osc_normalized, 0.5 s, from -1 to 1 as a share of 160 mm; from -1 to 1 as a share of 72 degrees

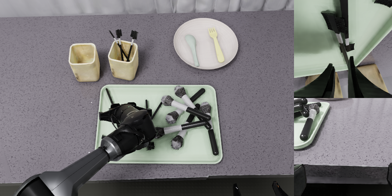R 177 -280 35, 94 7 -33, 6 -100 -3, 100. L 401 93 56, 58 31 -75, -20 95 24, 21. Camera 8 -2 857, 47 1 -88, 1 -100 -1

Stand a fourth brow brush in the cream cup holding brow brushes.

[0.000, 0.000, 0.000, 0.000, 0.000, 0.000, -1.00, 0.015, 0.010, -0.061, 0.005, 0.003, 0.012, 0.56]
